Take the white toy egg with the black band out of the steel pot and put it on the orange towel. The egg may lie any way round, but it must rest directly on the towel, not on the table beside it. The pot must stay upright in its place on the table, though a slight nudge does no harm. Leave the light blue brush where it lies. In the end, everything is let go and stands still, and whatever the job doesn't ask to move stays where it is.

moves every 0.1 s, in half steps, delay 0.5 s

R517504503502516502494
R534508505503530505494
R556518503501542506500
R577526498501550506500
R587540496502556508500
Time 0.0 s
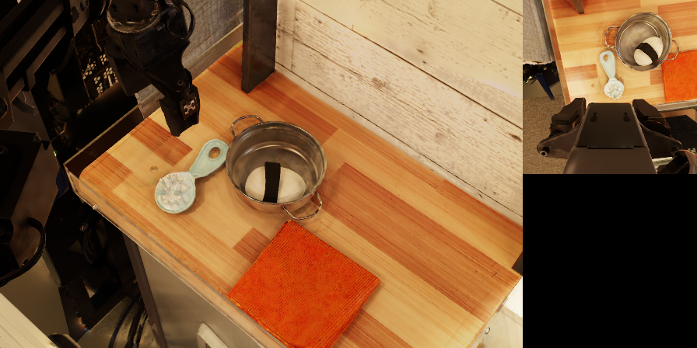C556 R478621353508600502434504575056

R595552495502558508500
R575566489499556506500
R554574485496556509500
R526558488498546509500
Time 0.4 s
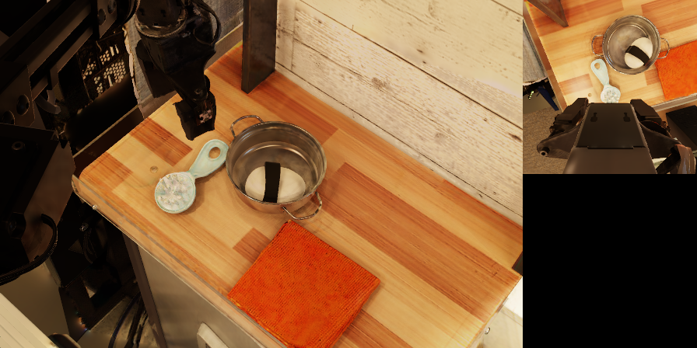C556 R486624353506600500454503589051

R511544494499538506500
R503524495499520504500
R501512496498506502500
R501508496
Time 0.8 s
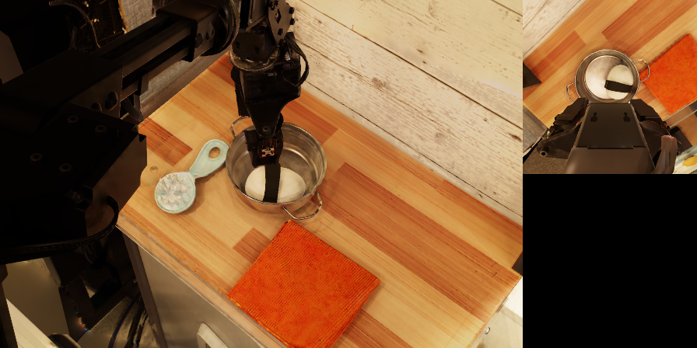C556 R500634353503600501492499600051

R501506496
R501506496
R501506496
hold
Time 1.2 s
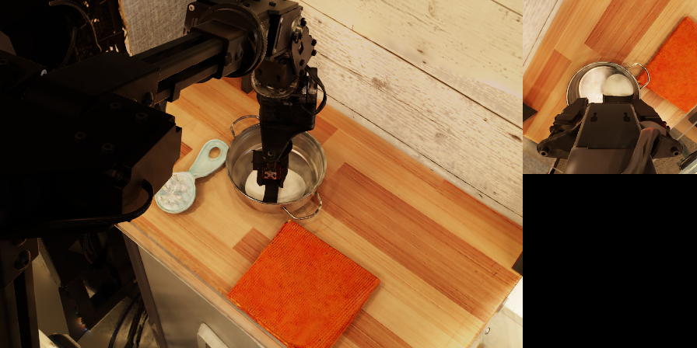C556 R502638353501600500508500600051

hold
hold
hold
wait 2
R498512500
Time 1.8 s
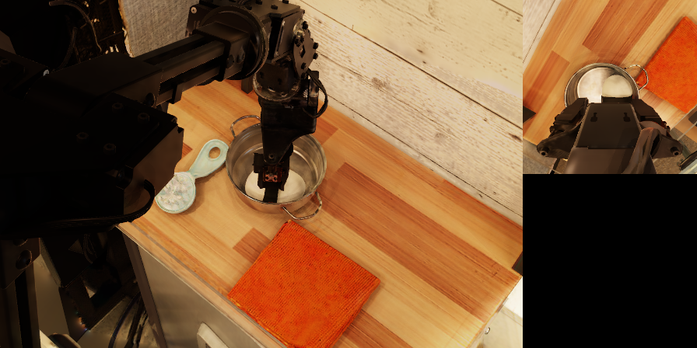C556 R502639352500600500509500600051

R500524500
R495530503498498500500
R489528508498496500500
R493522516502496500500
R498516521
R500516518
R499518515
R498510511
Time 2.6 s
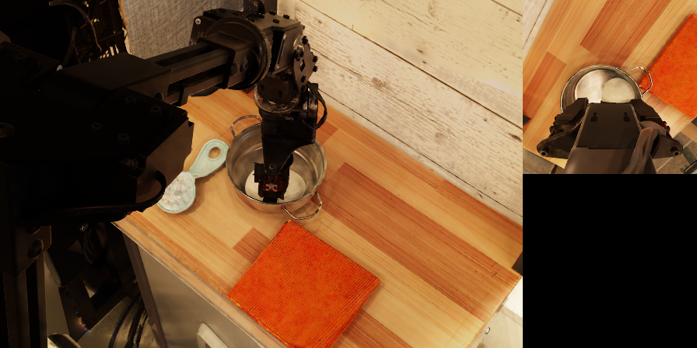C556 R502644352500600500508500600051

R496502509
R496496509
R496496509
R498496509
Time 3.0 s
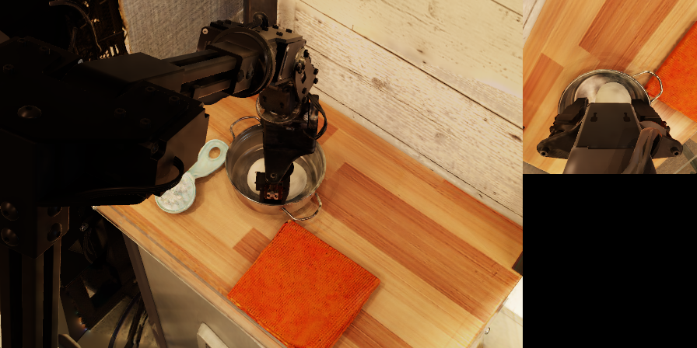C556 R503649353500600499509501600051

R498496509
R497498505
R498498502
hold
hold
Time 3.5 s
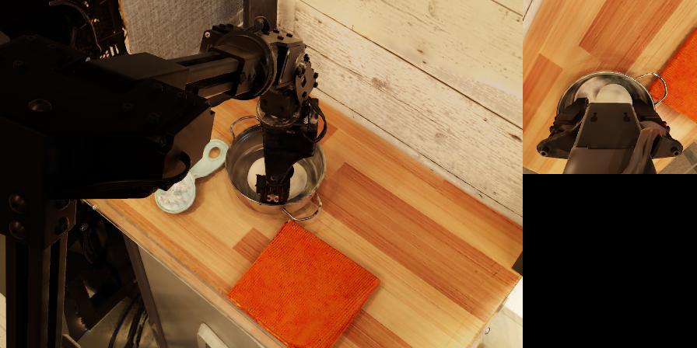C556 R502649354500600499508501600051

hold
R500500500502500500460
R500500500502500500460
R500500500500500500463
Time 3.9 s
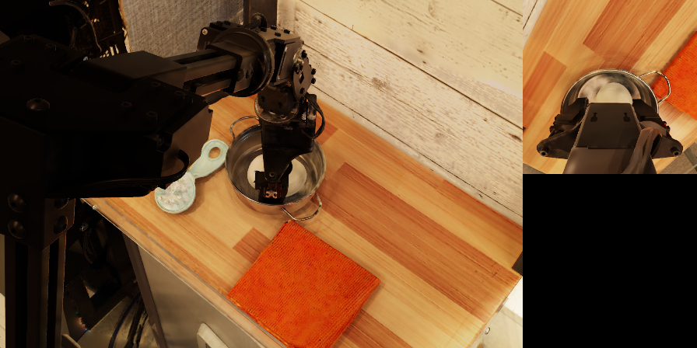C556 R502649354500600500508500600051

R500500500500500500468
R500500498500500500468
R500500498500500500468
R509476492498500498490
R515452485
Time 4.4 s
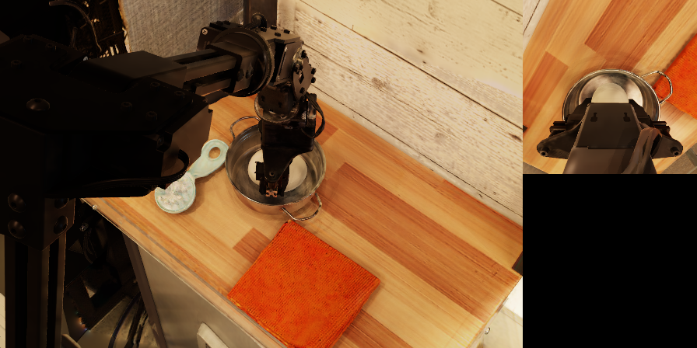C556 R502649355500600501508499600033

R515440456494502499490
R516428440
R525442413
R532462389502502498490
R534500387
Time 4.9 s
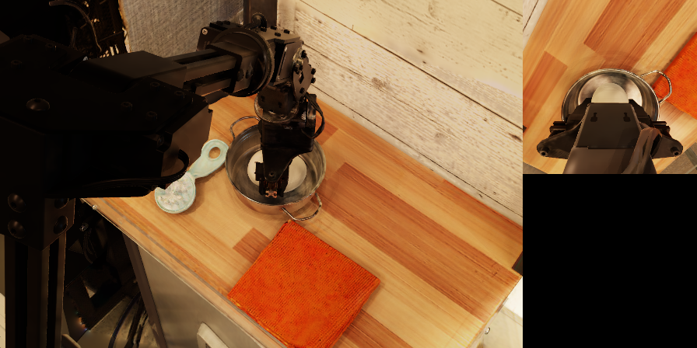C556 R502647354499600498508502600033

R530530396
R520554427498504500490
R511560453495504503490
R505548476
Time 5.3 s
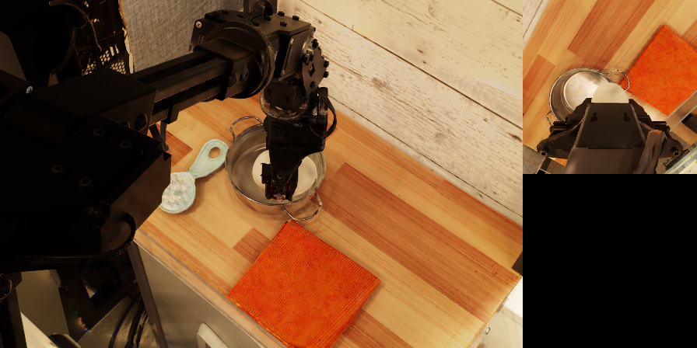C556 R505636340500600499506501600033

R499536484
R500518492
R502508491
R503504493
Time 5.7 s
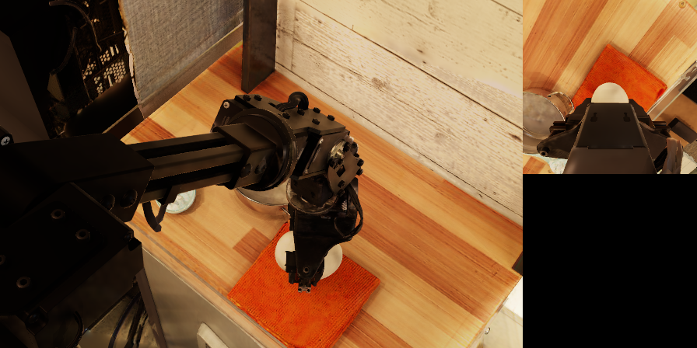C556 R509643327501600501508499600033

R503504493
R501502494
R503502493
R503502493
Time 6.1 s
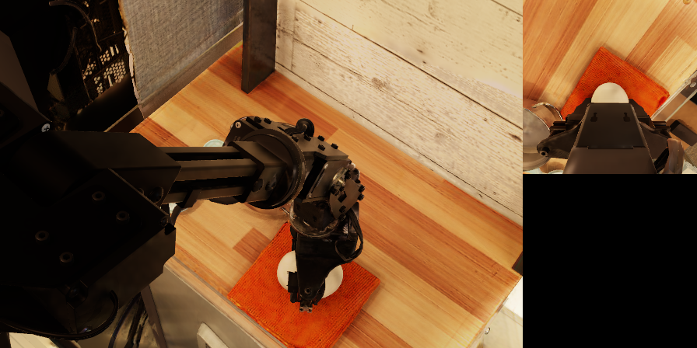C556 R509647326500600499509501600033

R501502496
hold
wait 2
R500500500500498500524
R500500500500498498524
